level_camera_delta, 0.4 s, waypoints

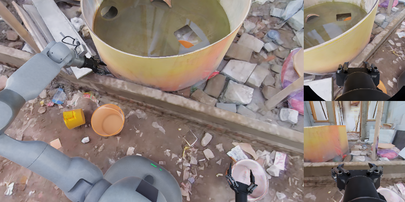R 443 895 -14, 30 29 91, 95 0 -31, 97. L -256 832 513, 46 85 27, 46 4 -89, 57. Camera 1411, 0 94 35, 100 0 0

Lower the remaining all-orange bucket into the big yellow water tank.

L433638453499493486501
